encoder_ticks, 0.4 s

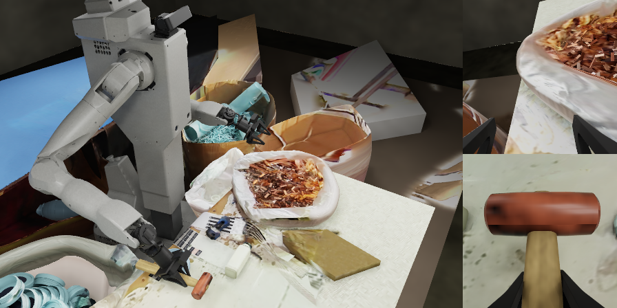R joints 35 -50 -28 97 -52 -40 11, 438 -643 93, 67 0 -74, -8 -99 -8, 29. L joints -31 14 -1 -125 -3 25 1, 453 241 123, 94 -5 -35, -15 -96 -25, 69. Camera 886 -1454 1222, -28 78 -56, 94 34 0
2450,1481,1727,3157,1453,1593,2168,29,1701,2206,2038,625,2011,2331,2056,69

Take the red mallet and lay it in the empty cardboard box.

2507,1454,1692,3198,1397,1611,2242,0,1693,2212,2045,620,2057,2305,2101,70
